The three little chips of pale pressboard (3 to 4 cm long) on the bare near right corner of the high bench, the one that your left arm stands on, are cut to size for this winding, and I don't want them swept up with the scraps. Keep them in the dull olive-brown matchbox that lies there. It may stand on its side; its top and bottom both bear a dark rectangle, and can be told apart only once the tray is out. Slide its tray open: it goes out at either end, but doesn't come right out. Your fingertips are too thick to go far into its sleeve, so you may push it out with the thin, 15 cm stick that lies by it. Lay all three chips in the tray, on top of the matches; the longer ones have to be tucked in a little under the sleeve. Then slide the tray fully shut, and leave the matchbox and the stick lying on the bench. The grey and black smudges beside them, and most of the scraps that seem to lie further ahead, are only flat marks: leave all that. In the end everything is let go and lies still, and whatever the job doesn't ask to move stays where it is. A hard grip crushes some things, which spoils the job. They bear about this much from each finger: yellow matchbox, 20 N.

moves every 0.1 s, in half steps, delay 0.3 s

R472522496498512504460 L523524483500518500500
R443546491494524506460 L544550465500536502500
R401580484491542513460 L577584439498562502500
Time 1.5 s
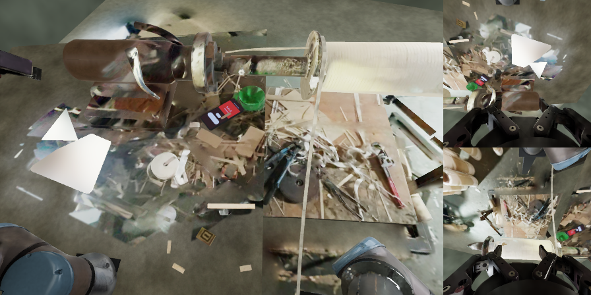C561 R619590315509587549401504511088 L391590344507587549401500514087

R366606478487556517490 L601612418498582504500
R342624475485566521460 L618632403498596504500
R328634472483572521460 L630644392498604504500
R322640471483574523473 L634650388498608504500
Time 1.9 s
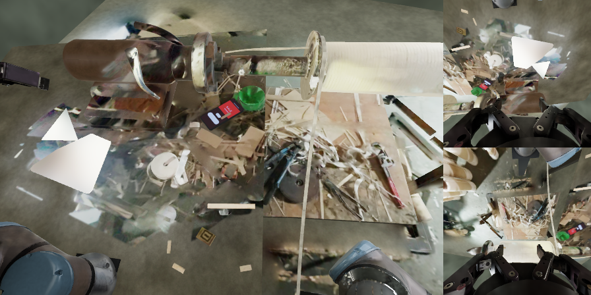C561 R611596314511588546402501522065 L397597339514587547405500530087

R318644469483574523475 L635654386498610504500
R316646467483576521479 L635654384498612504500
R316646467483576521489 L635656384498612504500
R314646467483576521500 L635656382498612504500
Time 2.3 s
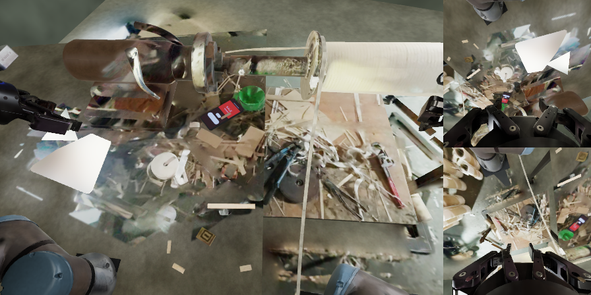C561 R590612311514593535414494550034 L412615327531588536426499567087

R314646467483578521500 L635656382498612504500
R314646467481578521500 L633654382498612504500
R314648465481578523500 L633656382498612504500
R314648465481576523500 L631656380498612504500
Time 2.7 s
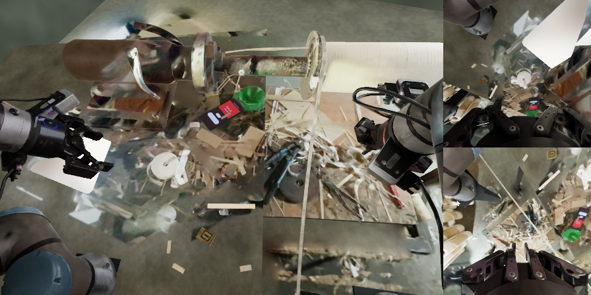C561 R568630307514596524434491575023 L429633313542589518465498594087

R312648465481576523500 L631656380498612504500
R312648465481576523500 L620642389498602504500
R312646465481576523500 L608630399498594504500
R334638470483568521500 L576594427498568504500
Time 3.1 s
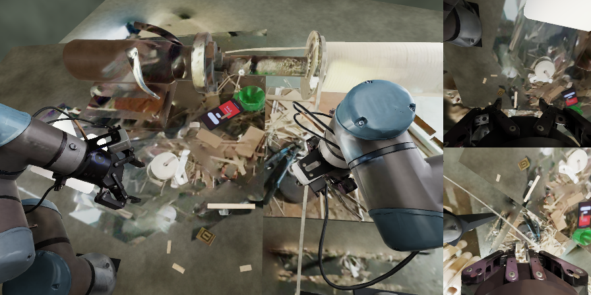C561 R546647304510599512462492592023 L445652299544590497511499599087

R356628472485560517500 L547562451498544502500
R399612480489542513500 L526534472500524502500
R435598486492526506500 L513516485500512500500
R463570490496514504500 L506508494
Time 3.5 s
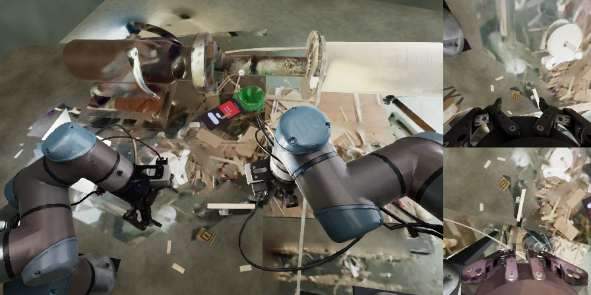C561 R525664301503600503492497600023 L457666289538591481545500589087

R482546493498506502500 L502504496
R492526496
R496514498
R498508498
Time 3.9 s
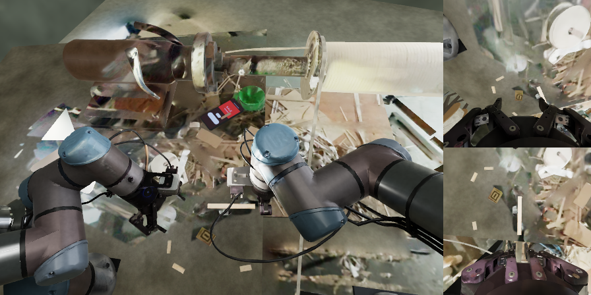C561 R517675299500600500503500600023 L459668287537591479549500587087

R498504498
hold
hold
hold
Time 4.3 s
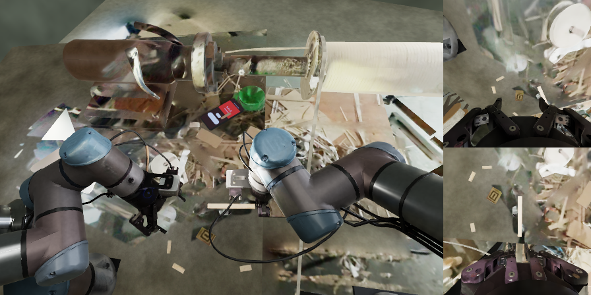C561 R517676299500600500504500600023 L459668287537591479550500587087

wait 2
R488516503
R476532503
R460552504
R448566507
R444572507
R444576507
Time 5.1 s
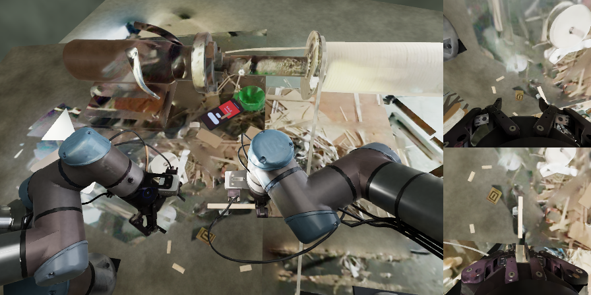C561 R515679299500600500504500600023 L459668287537591479549500587087

R458568504
R472562504
R484546503
R492534502
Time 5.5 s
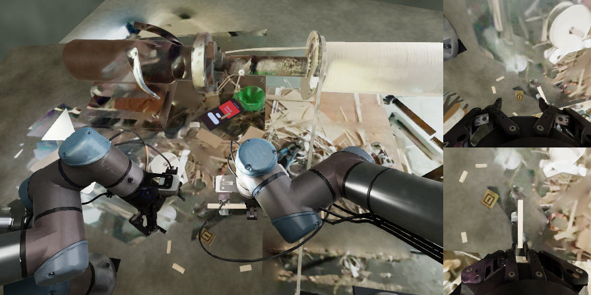C561 R508688299500600500504500600023 L459668287537591479549500587087

R496522500
R498514500
R500508500
R500504500
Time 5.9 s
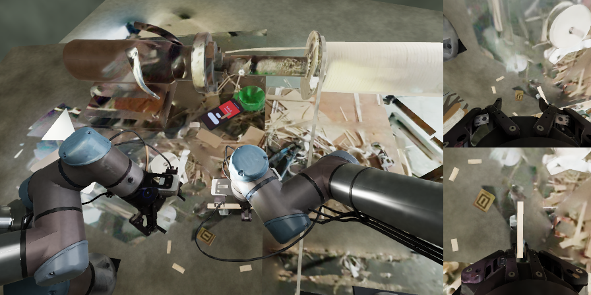C561 R506693300500600500504500600023 L459668287537591479549500587087

hold
hold
hold
hold
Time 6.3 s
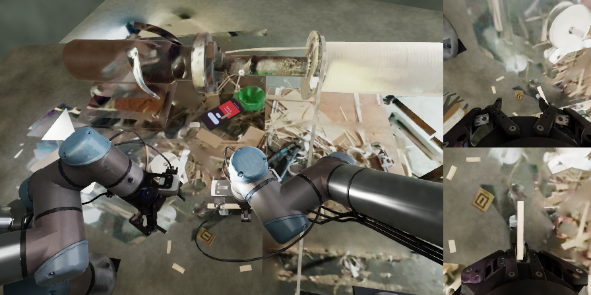C561 R506694300500600500504500600023 L459668287537591479549500587087

R500500502
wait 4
R498500502500502500490
R500500502500502500490
R500500500500502500490
hold
R500494500500500500495
R500486500
R501468484500504500500
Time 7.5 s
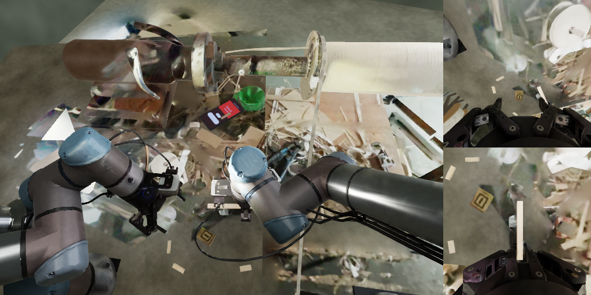C561 R506694300500600500504500600014 L459668287537591479549500587087

R502452470500510500500
R503456424500526500500 L519516491500504500468
R507468381500540500500 L537534482500506500468
R509482345500552500500 L564560468500512500468
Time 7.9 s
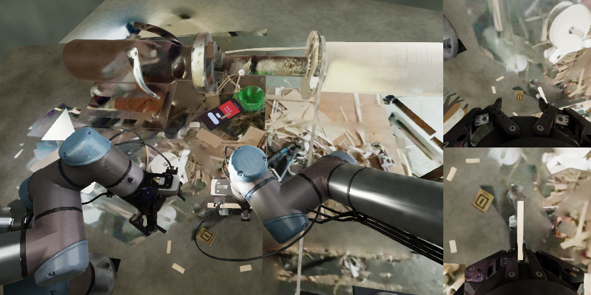C561 R506692299500600500505500600014 L459668287537591479549500587087

R512490325500560500500 L584582457500516500490
R513496313500564500500 L576584459500514500482
R513498309500568500500 L564580464500510502500
R512506331500560500500 L541560476
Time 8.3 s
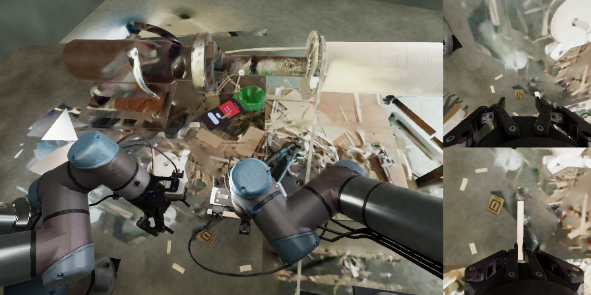C561 R507688285500600500522500597014 L464673284536590478552500585059

R511514353500552500500 L523540485
R508526397500536500500 L512522491
R506538436500522500500 L506512496
R504532464500512500500 L502506498
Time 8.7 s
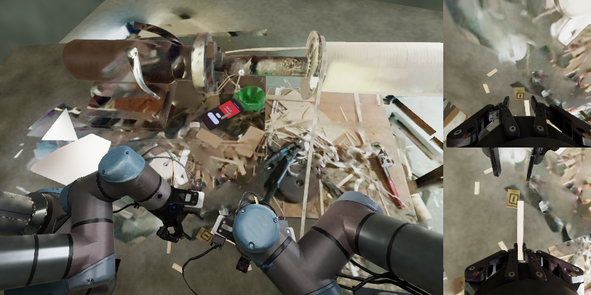C561 R508688263500600500547500588014 L471681280535591476556500583055

R503526482
R501516490
R502508494
R500504496
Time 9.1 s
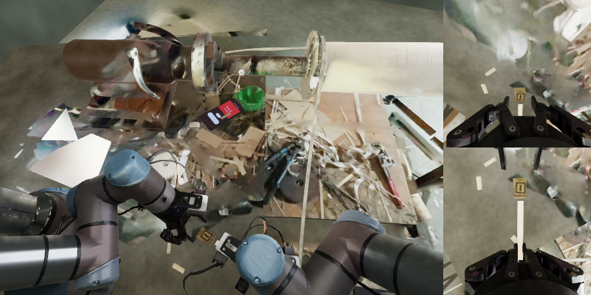C561 R509692256500600500556500583014 L472683280535591476556500583055

hold
hold
hold
hold
